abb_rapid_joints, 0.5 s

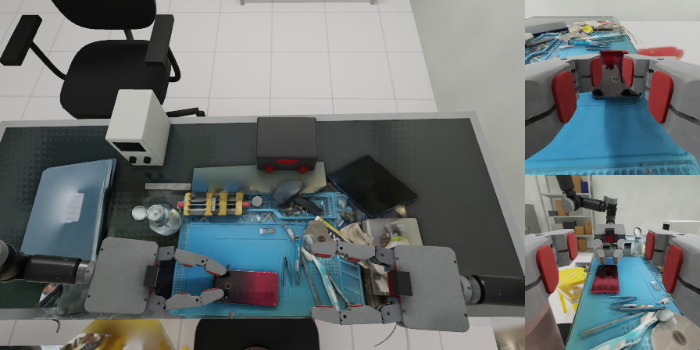R joints -84 57 -116 66 132 -80 62, 305 -140 149, 6 100 -1, 100 -6 -3, 95. L joints -99 -76 114 -76 -92 71 96, 304 59 39, -5 -95 -31, -100 7 -3, 34. Torso joints 78. Base. Camera 278 -54 732, 39 2 -92, 0 -100 -2
T_ROB_R: MoveAbsJ [-84.1,56.8,-116.2,66.1,131.9,-80.3,61.7], vmax, fine, tool0;
T_ROB_R: g_MoveTo 95.5;
T_ROB_L: MoveAbsJ [-98.6,-75.6,114.4,-75.7,-91.7,71.4,96.4], vmax, fine, tool0;
T_ROB_L: g_MoveTo 33.5;
Set_torso [78.0];
Set_base [0.0,0.0,0.0];

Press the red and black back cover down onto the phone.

T_ROB_R: g_MoveTo 95.3;
T_ROB_L: MoveAbsJ [-98.2,-81.0,118.5,-75.5,-87.6,66.6,94.7], vmax, fine, tool0;
T_ROB_L: g_MoveTo 30.6;
